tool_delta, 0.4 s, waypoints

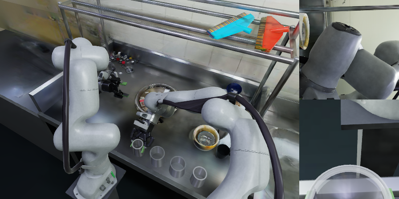R -71 939 586, -43 54 -73, -87 -1 50, 64. L -135 759 889, 94 -6 -33, -6 -100 2, 87. Camera 984, 0 69 73, 100 0 0

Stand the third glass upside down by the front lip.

R484503499501501500460 L500500500500500500501
